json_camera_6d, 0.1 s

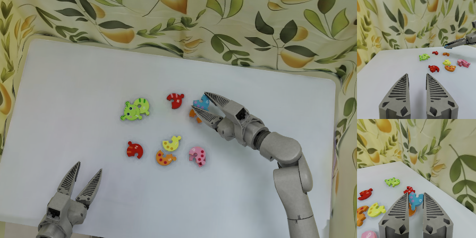R 72 -50 1235, -61 -43 67, 69 -70 19, 49. L -261 150 1177, 27 -67 70, 95 29 -8, 59. Camera 1247, 0 -27 -96
{"right": {"position": [0.072, -0.050, 1.235], "rotation": [-0.386, -0.574, -0.722, 0.691, -0.699, 0.186], "gripper": 0.049}, "left": {"position": [-0.261, 0.150, 1.177], "rotation": [0.149, -0.685, -0.713, 0.952, 0.293, -0.083], "gripper": 0.059}}

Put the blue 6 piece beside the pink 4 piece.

{"right": {"position": [0.079, -0.021, 1.241], "rotation": [-0.355, -0.614, -0.704, 0.749, -0.638, 0.179], "gripper": 0.029}, "left": {"position": [-0.261, 0.150, 1.177], "rotation": [0.149, -0.685, -0.713, 0.952, 0.293, -0.083], "gripper": 0.061}}
